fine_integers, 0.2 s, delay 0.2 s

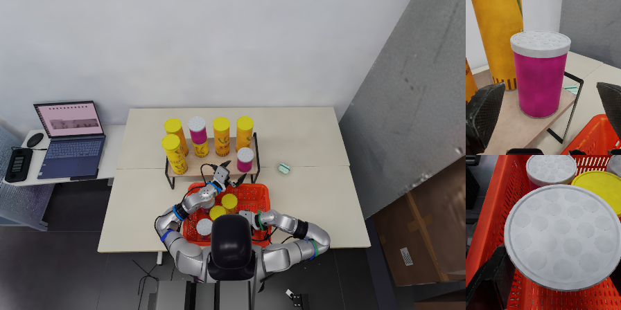R 155 -12 118, 1 81 -58, 100 -1 1, 66. L 360 -26 225, 70 -71 -8, -71 -71 1, 81. Camera -129 11 1174, 50 -2 -86, -3 -100 1
15481,-1246,11813,-16552,-16464,-8606,6623,36008,-2598,22466,18393,-7547,16916,8113

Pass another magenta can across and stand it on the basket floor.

15076,-1197,11539,-16497,-16384,-8418,5350,36374,-2293,22491,18532,-7526,17052,8180
